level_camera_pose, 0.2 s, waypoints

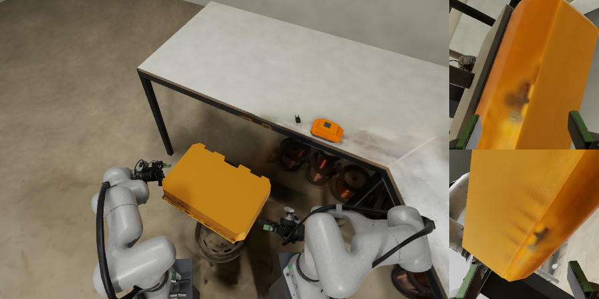R 157 1302 419, -96 -25 13, -15 83 53, 90. L -310 1301 711, 98 -21 -2, -16 -84 51, 91. Camera 2120, -1 83 55, 100 2 0
R539825355404475513485583553090 L422825428598479498484416551091

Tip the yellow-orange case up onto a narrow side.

R530828357404476514487583554091 L432827426597476493482413547091
